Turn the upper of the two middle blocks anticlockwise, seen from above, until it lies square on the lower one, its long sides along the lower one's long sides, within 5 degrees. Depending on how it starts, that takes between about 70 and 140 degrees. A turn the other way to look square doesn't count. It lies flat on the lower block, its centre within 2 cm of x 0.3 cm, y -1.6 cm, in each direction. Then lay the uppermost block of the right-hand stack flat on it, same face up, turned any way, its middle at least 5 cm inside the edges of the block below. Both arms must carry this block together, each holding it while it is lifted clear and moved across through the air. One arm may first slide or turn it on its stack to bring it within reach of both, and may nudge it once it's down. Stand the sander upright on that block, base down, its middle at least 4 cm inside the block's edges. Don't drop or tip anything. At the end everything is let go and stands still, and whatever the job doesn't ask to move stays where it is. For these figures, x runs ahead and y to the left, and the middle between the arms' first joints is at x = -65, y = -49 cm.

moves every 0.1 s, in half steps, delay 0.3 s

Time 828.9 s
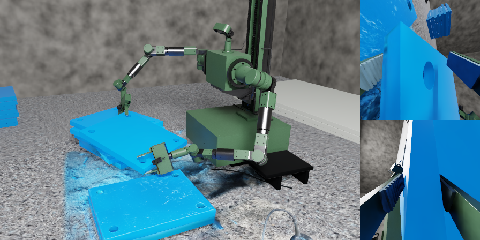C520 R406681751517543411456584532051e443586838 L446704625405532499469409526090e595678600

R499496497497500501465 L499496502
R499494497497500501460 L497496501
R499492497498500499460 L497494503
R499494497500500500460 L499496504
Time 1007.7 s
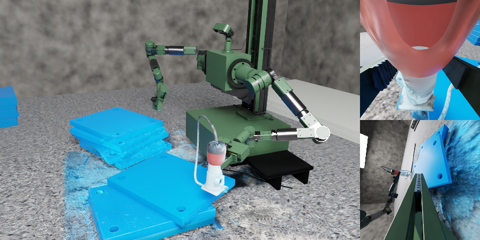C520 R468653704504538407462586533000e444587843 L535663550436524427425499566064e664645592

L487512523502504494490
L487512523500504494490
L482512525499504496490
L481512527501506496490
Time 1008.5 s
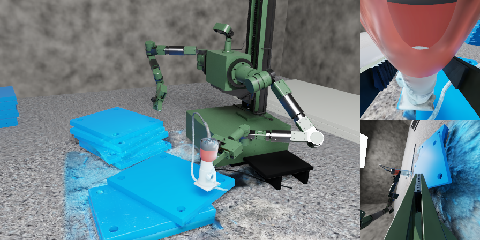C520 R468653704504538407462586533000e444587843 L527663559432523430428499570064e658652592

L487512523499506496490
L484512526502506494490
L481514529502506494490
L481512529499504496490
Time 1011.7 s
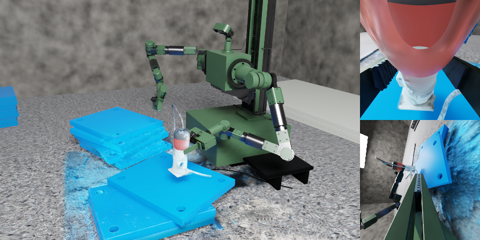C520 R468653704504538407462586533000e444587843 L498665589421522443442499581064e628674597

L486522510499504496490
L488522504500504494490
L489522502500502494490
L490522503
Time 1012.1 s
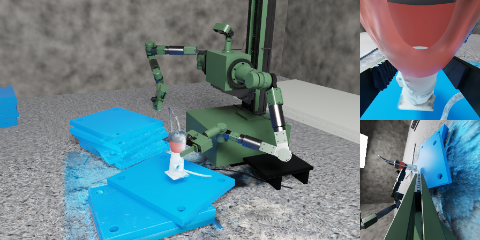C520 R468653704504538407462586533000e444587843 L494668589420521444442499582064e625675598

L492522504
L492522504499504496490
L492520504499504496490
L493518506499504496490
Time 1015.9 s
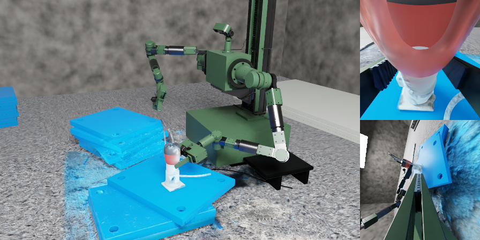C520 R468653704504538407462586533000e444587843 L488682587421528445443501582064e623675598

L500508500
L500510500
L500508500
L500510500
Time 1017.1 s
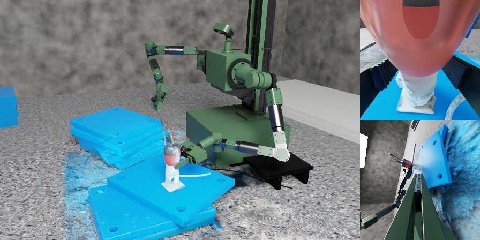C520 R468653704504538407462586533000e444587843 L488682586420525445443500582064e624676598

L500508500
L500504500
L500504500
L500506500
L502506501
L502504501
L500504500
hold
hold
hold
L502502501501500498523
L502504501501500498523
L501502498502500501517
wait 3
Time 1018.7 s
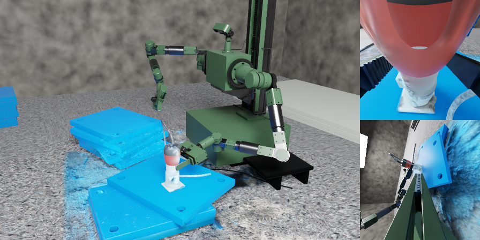C520 R468653704504538407462586533000e444587843 L488683586420526445443501582086e624676598

L510498508
L519494513
L519494511
L519494513
L520492514
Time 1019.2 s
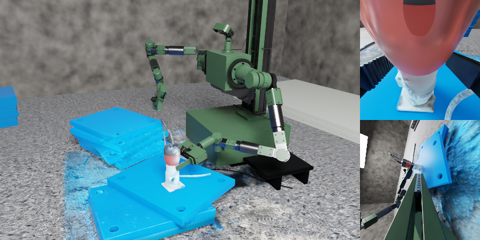C520 R468653704504538407462586533000e444587843 L489682587420526445443500582086e625676599

L522492515
L522492515
L522492516
L514494509
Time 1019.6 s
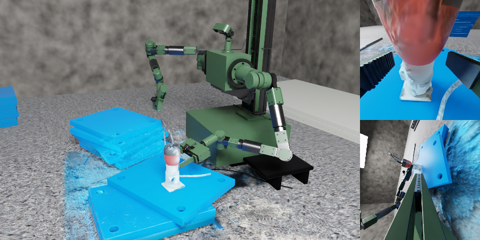C520 R468653704504538407462586533000e444587843 L494681590420526445443500582086e628675600

L514492509
L519488513
L520486514
L519486513
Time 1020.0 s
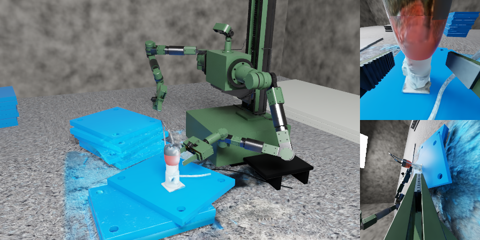C520 R468653704504538407462586533000e444587843 L497679593420526445443500582086e631675601

L519486513
L520486514
L517488513
L516484510
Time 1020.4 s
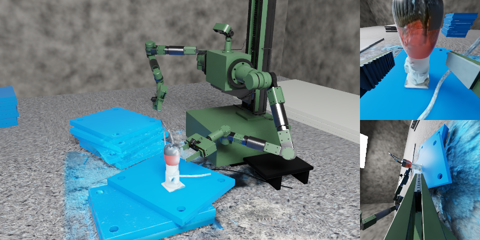C520 R468653704504538407462586533000e444587843 L501676596420526445443500582086e633675601

L516480510
L517480511
L517480511
L515480512
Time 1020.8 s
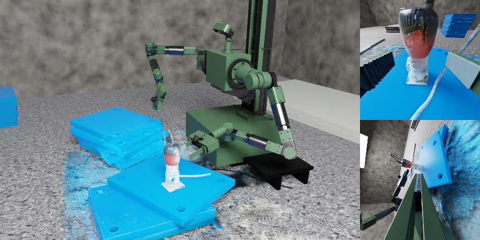C520 R468653704504538407462586533000e444587843 L505672598420526445443500582086e635674602

L515480512
L515480512
L514484509
L512482509
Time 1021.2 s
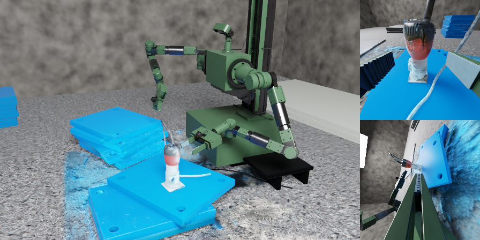C520 R468653704504538407462586533000e444587843 L508668600420526445443500582086e636674603

L512478509
L512476509
L512476509
L512476509
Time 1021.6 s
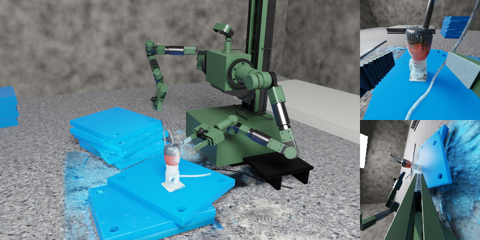C520 R468653704504538407462586533000e444587843 L511664602420526445443500582086e636675604

L512476509
L512476509
L507486505
L502496501
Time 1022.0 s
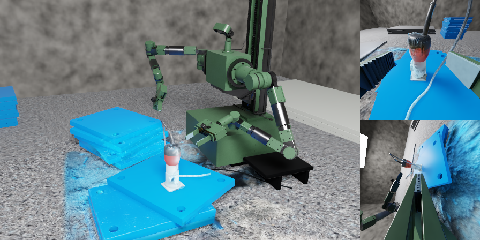C520 R468653704504538407462586533000e444587843 L513659604421526445443501582086e635676604

hold
hold
hold
hold
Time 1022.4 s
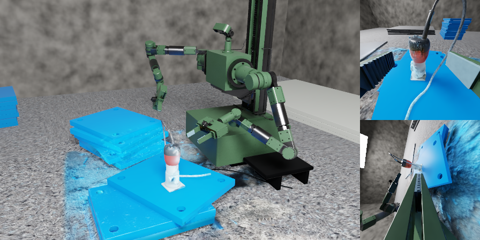C520 R468653704504538407462586533000e444587843 L515657605420526445444500583086e635676605

hold
hold
hold
hold
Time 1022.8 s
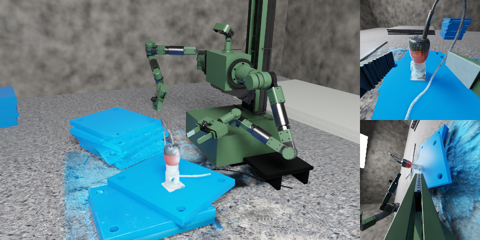C520 R468653704504538407462586533000e444587843 L515657605420526445444500583086e635676605

hold
hold
hold
hold
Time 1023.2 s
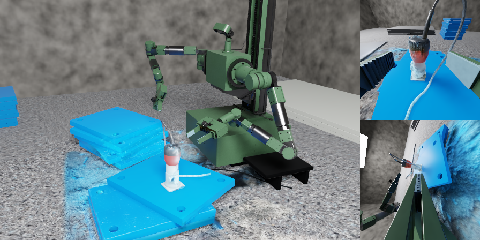C520 R468653704504538407462586533000e444587843 L515657605420526445444500583086e635676605

hold
hold
hold
hold
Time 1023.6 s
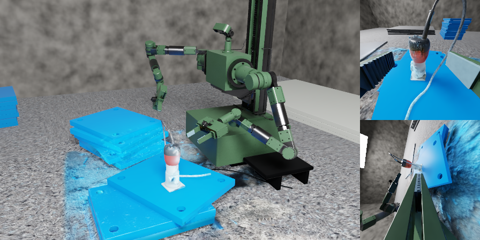C520 R468653704504538407462586533000e444587843 L515657605420526445444500583086e635676605

done
